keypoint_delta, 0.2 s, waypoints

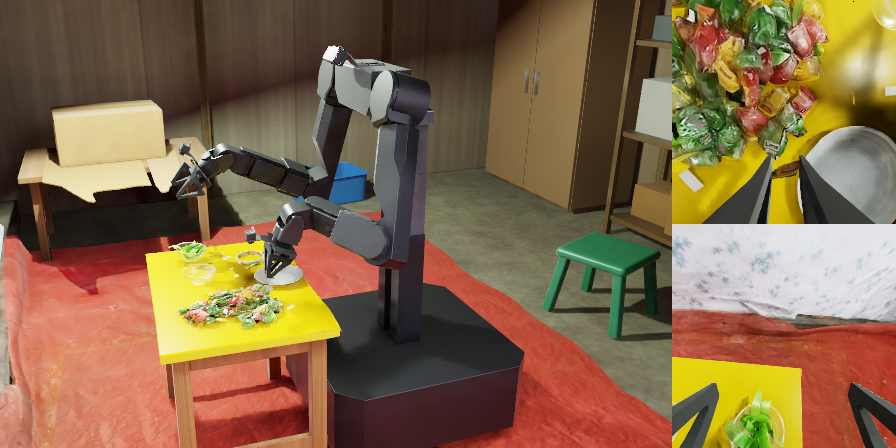R -469 585 1907, -82 53 -24, -35 -13 93, 99. L -178 740 1649, -40 92 0, -31 -13 94, 20. Base. Camera 807, 0 34 94, 100 0 0

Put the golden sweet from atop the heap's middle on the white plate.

R500500500499500500499501500 L501494524512505499511505509 B500500500
